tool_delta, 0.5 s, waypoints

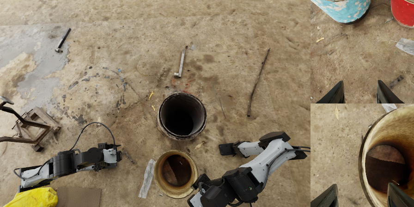R 124 722 -149, -40 87 -29, -63 -3 78, 53. L -242 721 29, 59 76 28, 14 25 -96, 35. Camera 1005, -8 93 35, 100 8 0

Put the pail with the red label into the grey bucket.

R503500512498499501499 L496499492500504499501
